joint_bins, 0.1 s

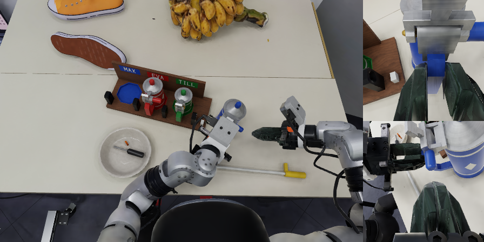R joints -32 -78 13 3 69 51 61, 271 -171 126, 26 83 -50, 67 -53 -52, 0. L joints -49 5 -40 -16 -68 65 62, 300 -93 87, 72 -45 -53, -58 -81 -11, 14. Camera 79 30 678, 39 -2 -92, -5 -100 0

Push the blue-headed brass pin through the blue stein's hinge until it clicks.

128 128 128 128 128 128 128 0 128 128 128 128 128 128 128 0
